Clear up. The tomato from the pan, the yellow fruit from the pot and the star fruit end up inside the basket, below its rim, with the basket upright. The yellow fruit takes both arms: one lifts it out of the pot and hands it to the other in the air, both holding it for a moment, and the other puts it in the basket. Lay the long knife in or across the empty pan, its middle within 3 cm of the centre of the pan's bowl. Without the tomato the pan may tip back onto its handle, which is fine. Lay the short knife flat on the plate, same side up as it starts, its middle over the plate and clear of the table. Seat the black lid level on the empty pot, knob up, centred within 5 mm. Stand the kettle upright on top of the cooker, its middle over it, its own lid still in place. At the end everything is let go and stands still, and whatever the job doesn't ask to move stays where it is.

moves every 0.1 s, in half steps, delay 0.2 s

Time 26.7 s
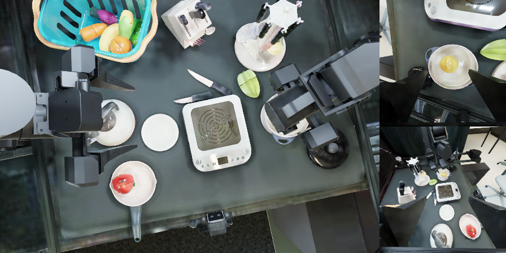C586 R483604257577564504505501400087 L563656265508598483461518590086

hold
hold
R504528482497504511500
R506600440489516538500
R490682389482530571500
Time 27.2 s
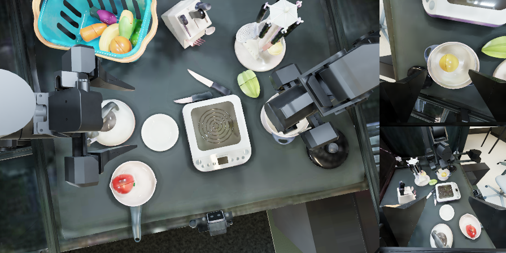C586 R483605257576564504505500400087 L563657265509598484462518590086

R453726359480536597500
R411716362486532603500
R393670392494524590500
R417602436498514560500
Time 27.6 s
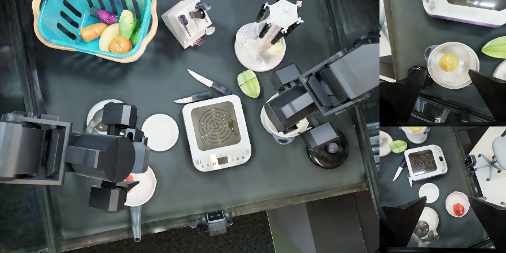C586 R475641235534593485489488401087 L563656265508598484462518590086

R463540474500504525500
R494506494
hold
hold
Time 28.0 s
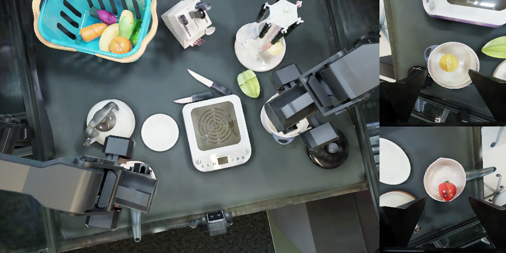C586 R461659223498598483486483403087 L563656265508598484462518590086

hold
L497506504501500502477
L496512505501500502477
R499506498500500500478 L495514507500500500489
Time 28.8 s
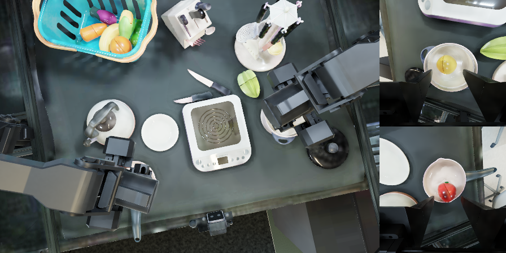C586 R461661222498598483486483403067 L562659267508598484462518591062

R498522496 L503526496
R498524496 L503524496
R500524496 L504524498
R501524497 L504524498
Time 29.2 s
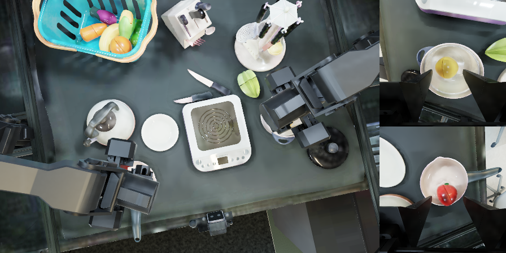C586 R461664222498598483486483403065 L563663266508598484462518591062

R499524498 L504526498
R498524496 L501520497
R498522496 L501512497
R500518496 L502506499
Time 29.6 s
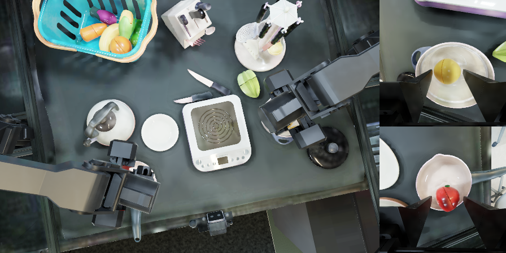C586 R461669221498598483486482403065 L563668265508598484462518591062

R499512498
R500508500 L501502502500500500460
L501502502500500500460
L501502502500500500460
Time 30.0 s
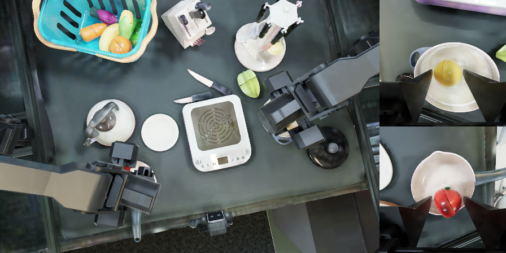C586 R461672220498598483486482403065 L563669265508598484462518591056

L503502501500500500460
L501502502500500500460
L501502502500500500460
R498500501500500500460
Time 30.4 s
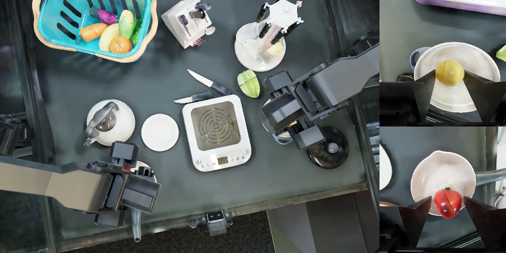C586 R461672220498598483486482403065 L563669265508598484462518591047

R498500501500500500460
R500500500500500500460
R500500500500500500460
R500498500500500500460
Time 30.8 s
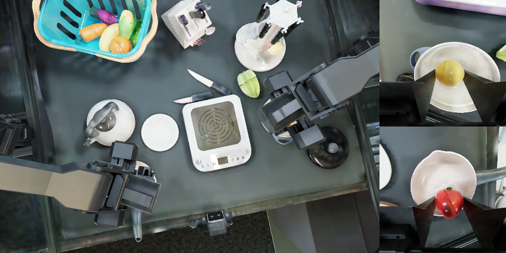C586 R460672220498598483486483403045 L563669265507598483462518591046

R500498500500500500460
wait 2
L500494500
L500490500
R500490500 L499484498
R500482500 L497482499
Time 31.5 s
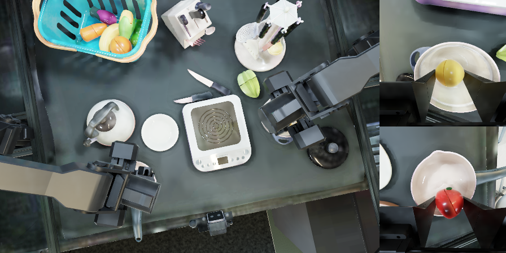C586 R460672220498598483486483403045 L564669265508598484462518591046

R500478500 L494478497492502511490
R500478500 L495476496485506519490
R498476501 L495476496484508525490
R498476501 L496476497484508525490
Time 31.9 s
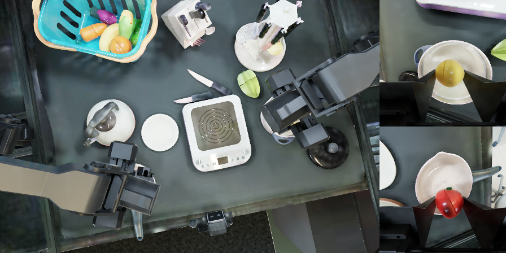C586 R460669220498598483486483403045 L563665265504598482462519590046

R500476500 L495474498482508526490
R500478500 L496474497482508526490
R500476500 L495474498482508526490
R498476501 L494474497482508526490
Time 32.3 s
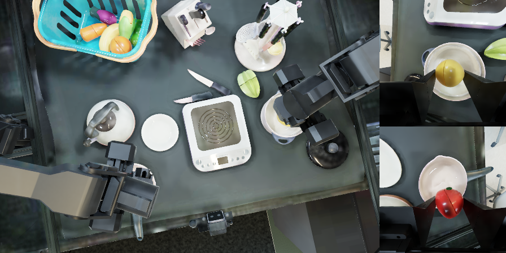C586 R461663220498598483486483403045 L563660265484594469464523590046

R498486501 L495482496491506516490
L499492498497502506490
L499496498
L497496499
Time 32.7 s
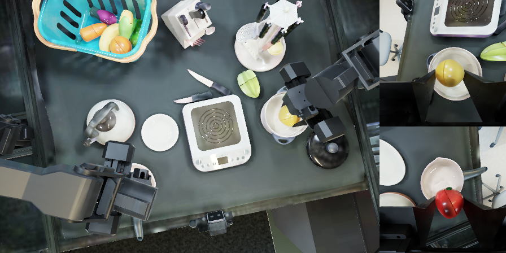C586 R460660220498598483486483403045 L563658265473589464464526590046

L497496499
L499496498
L499496498
L499496498
L496496497
L496496497
L499496498
L499496498
L496496497
hold
L497496499
L499496498
L499496498
R507494510502498499490 L498496496
R529478537503486494490 L496496497
R551458577508472489490 L499496498
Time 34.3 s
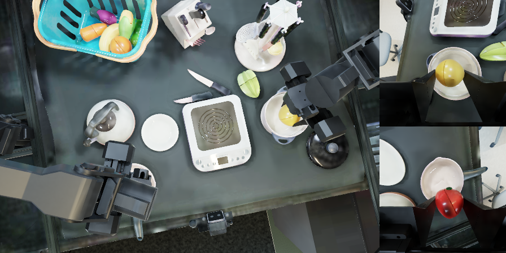C586 R461660221498598483486483403045 L563658265473589464464526590046

R562436619514458483490 L497496499
R558418653518450483490 L496496497
R543406679522442481490 L499496498
R520402692523440483490 L499496498
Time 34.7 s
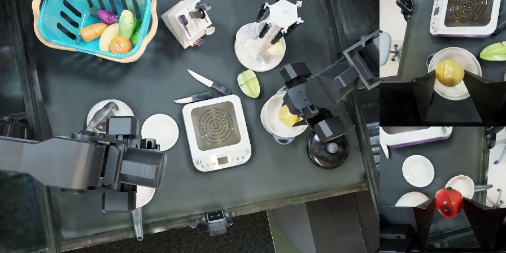C586 R473648243511599492510491401045 L563658265473589464464526590046

R492402691524438485490 L496496497
R467406675523442488490
R453418648522450490490 L497496499
R453436610517462493490 L499496498
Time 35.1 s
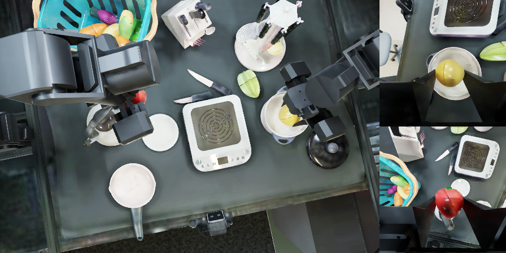C586 R476632277520597512545502411045 L563658265473589464464526590046

R466462564510476497490 L499496498
R486486524504492498490 L498496496
R497496504 L499496498
L499496498
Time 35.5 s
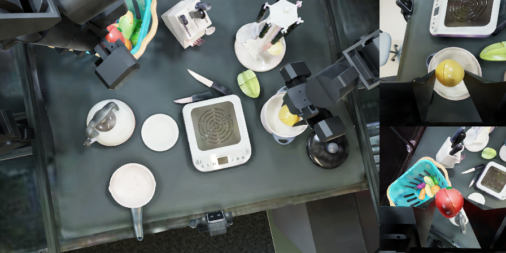C586 R469621298520594527565508424045 L563658265473589464464526590046

L497496499
L499496498
L497496499
L496496497
L499496498
L499496498
L496496497
L499496498
L499496498
L496496497
hold
R495536541500486509490 L497496499
R466616626500456525490 L499496498
R418684684499432539490 L499496498
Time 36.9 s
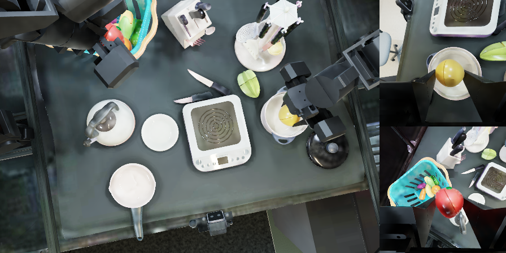C586 R469621299519594527565508425045 L563658265473589464464526590046

R405666647498440533490 L499496498
R445578566500472516490 L497496499
R489514513499494503490 L496496497
L498496496
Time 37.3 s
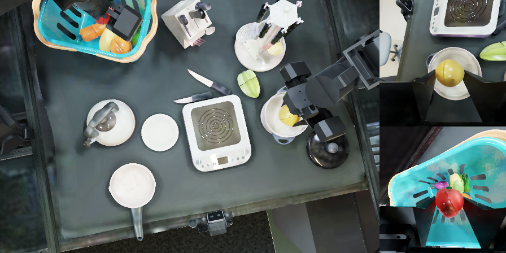C586 R454650327489595528584524452045 L563658265473589464464526590046

L499496498
L499496498
L497496499
L496496497
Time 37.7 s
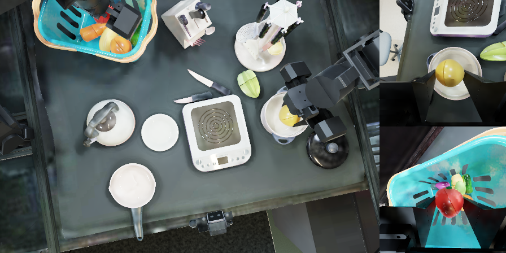C586 R454651328489595527585524453045 L563658265473589464464526590046

L496496497
L499496498
L496494497
L499496498
L497496499
L499496498
L499496498
L499496498
R495508503 L496496497
R489520506 L496496497
R488524507 L499498498
R490522507
R490522507
R489522508
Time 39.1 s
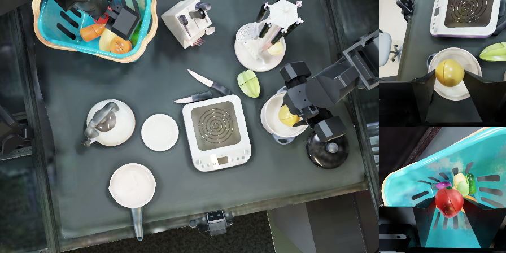C586 R452655329488595527585524453045 L563658265473589463464526590046

R489522508
R489520506
R490520507
R489522508
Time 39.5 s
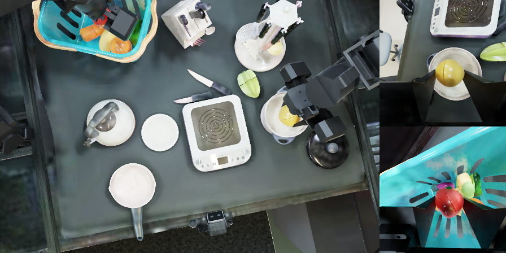C586 R450659330488596527585524453045 L563657265473589463464526590046

R494522506
R498522501
R500516500
R500512500
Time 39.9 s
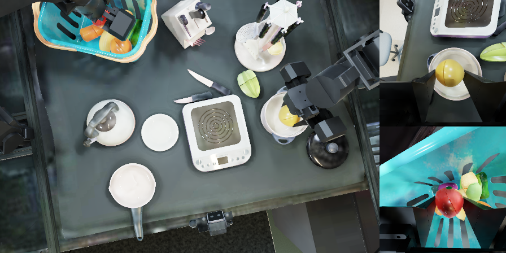C586 R449663332489596527585524453045 L563657265473589463464526590046

R499506498
hold
R500500500501500502516
R500500500500500500516
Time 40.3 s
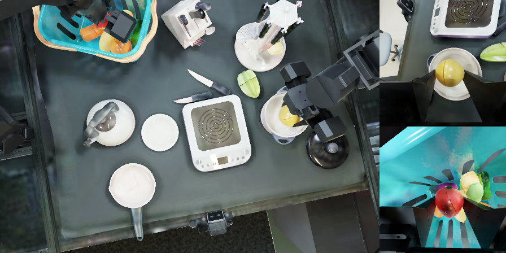C586 R449665331488596527585524453045 L563657265473589463464526590046

R498500501500498500516
hold
hold
hold
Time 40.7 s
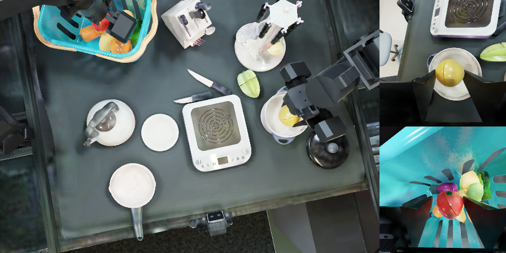C586 R449665331488596527585524453061 L563657265473589463464526590046

hold
R500490500
R500480500
R500474500
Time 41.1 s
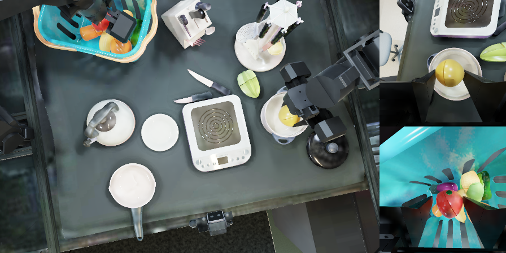C586 R448665331488596527585524453061 L563657265473589463464526590046

R500474500
R500474500
R500474500
R495474503500500500509
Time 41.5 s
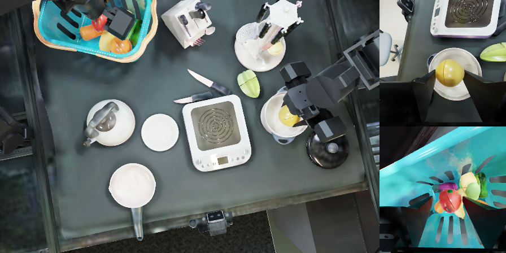C586 R449661331488596527585524453061 L563657265473589463464526590046

R490474507500500500509
R489476508500502500505
R489476508
R488476507
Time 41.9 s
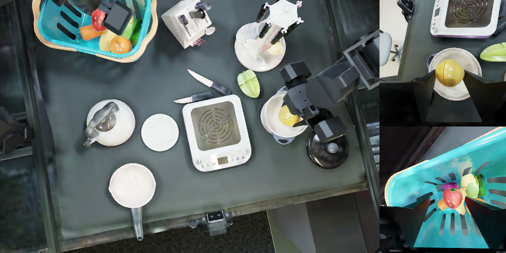C586 R447656332488596527585524454071 L563657265473589463464526590046

R489476508
R489476508
R489474508
R490474507
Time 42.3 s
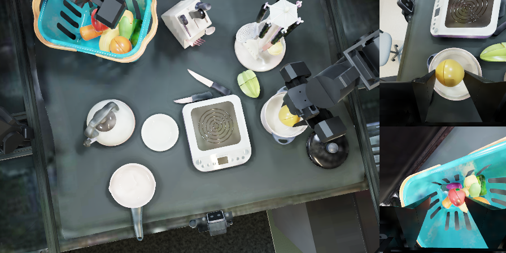C586 R445651334488596527585524453070 L563657265473589463464526590046

R489476508
R489476508
R489474508
R490474507
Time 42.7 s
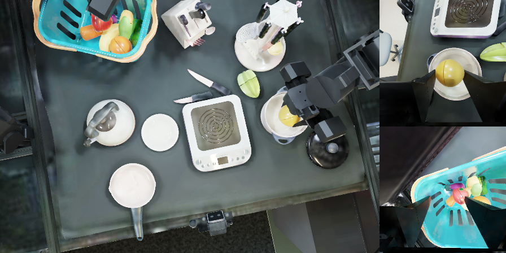C586 R443646336488596527585524453070 L563657265473589463464526590046

R490476507
R488478507
R488476507
R493486504
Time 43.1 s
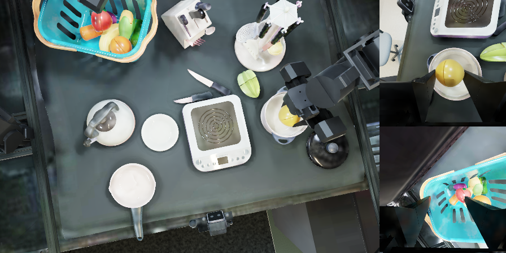C586 R441641338488596527585524453070 L563657265473589463464526590046

R498496501
hold
hold
hold
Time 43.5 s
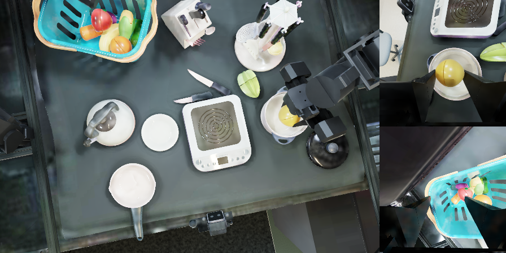C586 R439639338488596527585524453070 L563657265473589463464526590046

hold
L477484499498506505490
L421444497491522521490
L356392503482540537490
L317352520477552549490
L317334540478554553490
L350348550480548547490
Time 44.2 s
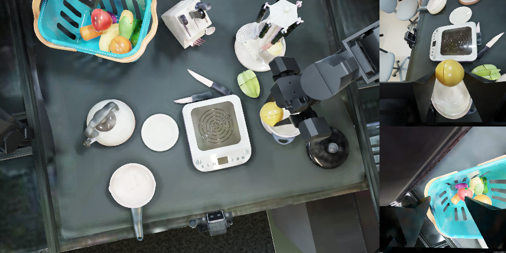C586 R439639338488596527585524453070 L544643265451579463476528593046

L407396542485532531490
L462456518493512513490
L493492504
hold
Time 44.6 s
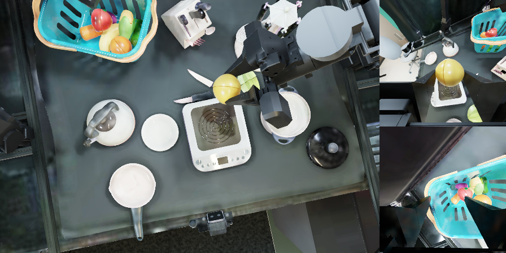C586 R439639338488596527585524453070 L518619273423558473494535593046

hold
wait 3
R504498500502502499500
R521500497505512497500
R540500494507526496500
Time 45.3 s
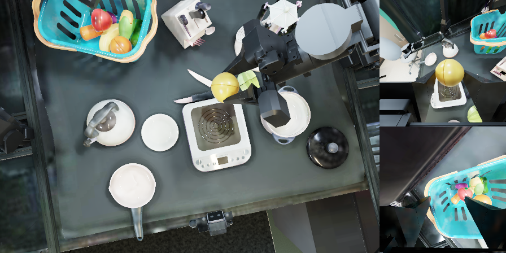C586 R440639338488596527585524453070 L518619273423558473494535593046

R562498489511538494500
R582494483513550491500
R597494473517560489500
R605490463521568489500
